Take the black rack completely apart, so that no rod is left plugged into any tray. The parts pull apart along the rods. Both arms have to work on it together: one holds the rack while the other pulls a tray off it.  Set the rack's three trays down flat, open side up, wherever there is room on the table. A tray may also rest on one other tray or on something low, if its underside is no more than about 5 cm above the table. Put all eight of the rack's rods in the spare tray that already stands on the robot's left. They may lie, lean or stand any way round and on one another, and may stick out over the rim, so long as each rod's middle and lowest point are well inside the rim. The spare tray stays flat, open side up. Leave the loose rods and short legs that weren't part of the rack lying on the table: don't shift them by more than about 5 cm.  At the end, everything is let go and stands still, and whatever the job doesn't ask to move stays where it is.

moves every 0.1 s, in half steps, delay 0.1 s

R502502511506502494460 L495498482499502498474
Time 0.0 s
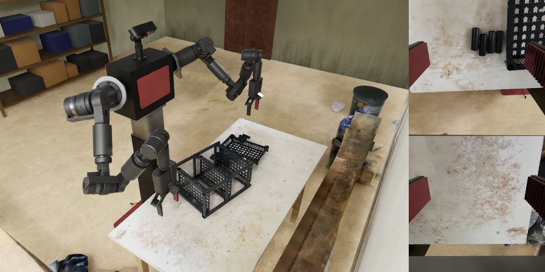C535 R464747475501600502442502418088e412716479 L574746667498600498441497419087e558718712

R508502519514502488460 L493496468499502496475
R514504542528504477466 L484492426498506494483e521478474
R517506558539508464485e452550532 L477490395494508492500e526470456
R517510568545510460500e436562545 L474488383495510489505
R515510569547508459505 L472486376495510489500
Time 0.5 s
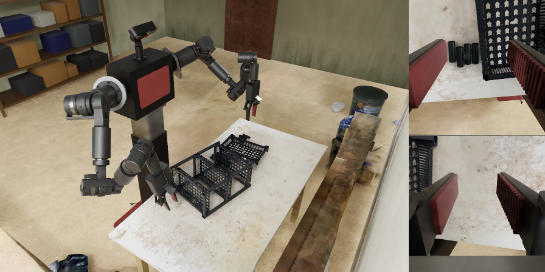C535 R467748484521595523442531424041e406724486 L569744649502600495438497422060e560715703

R518508573547508459500 L471486370493510490500
R518508573549510458500e430560586 L471486370493510490500e502468421
R519506571549510458500e421554590 L470488373493510490500e500466421
R514508570548510460500 L471488375495510489500
R516508571550510459500 L462488376495508489500
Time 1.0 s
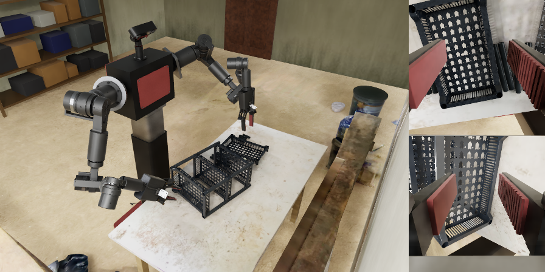C535 R471749502554564554460577450043e390738506 L560741615510599488430498428061e559708681

R518506573550510459500e447526608 L453488377494508492500
R516504566548508463500e445516590 L441492383496508493500
R511506560544506468500 L431494390496506493500
R511504541532506479500 L417496399498504494500
R508502526520504487500e470500527 L409496407
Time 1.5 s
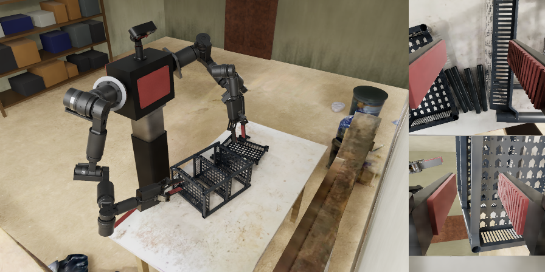C535 R475751518572519567487598486043e380744529 L544738585515597482426499433061e550701659

R505500511508502494500e458498499 L400498416
R499502506 L394500422
L399500428
L407502433e451452449
Re474496486 L437502453e478454467
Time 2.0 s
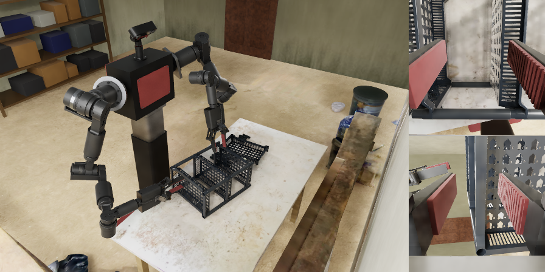C535 R475751520574512566491599492043e375744531 L520738565515597482426500433061e534694641

Re470496484 L468500474
L491500490
hold
L508502502
L509502503
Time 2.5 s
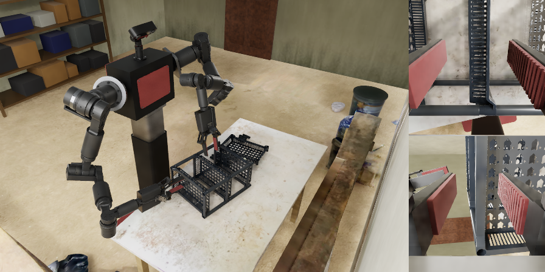C535 R476751520574512566491599492043e372743530 L510738558516597482425500433061e529687636

L509502503
L509504503
L509504503
L509504503
L507502503
L507502503
L506502501
L507502503
L507502503
L506502501
L504502502
L505502504
L507502503
L506500501
L506500501
L506502501
L504502502
L504502502
L506502501
L507502503
L506500501
R514504510 L506518498
R526506521 L509534496
R540510538 L513556494
R550510546 L515568490e523512516
R541508540e500500514 L518576490e526508517
R530506530e491498504 L522574490
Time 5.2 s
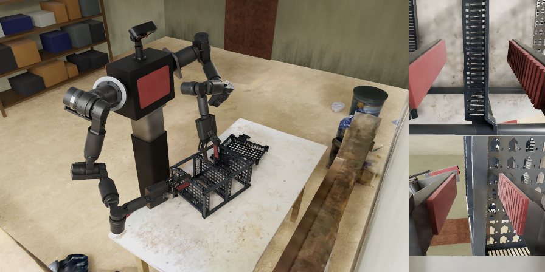C535 R484753528574512566491599492043e375744534 L511749555515597482425499434061e530690638

R513504515 L517558493
R503502505 L512542497
L509522499e514498507
Re488498493 L507508503e515494504
Re488498493 L508502502
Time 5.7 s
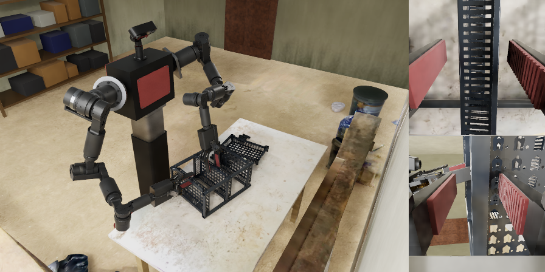C535 R487753531574512566491599492043e374744534 L513760554515597483425500433061e532692640

L506502501
L506502501
L507502503
L507502503
L504500502
L504500502
L506502501
L507502503
L505502504
L504502502
L506502501
L507502503
L507502503
L506502501
L504502502
L505500504
L507500503
L506502501
L504502502
L504502502
L506502501
L507502503
L505502504
L504502502
L506502501
L507502503
R500500500501500497460 L505502504499500498460
R500500500501500497460 L504500502499500498460
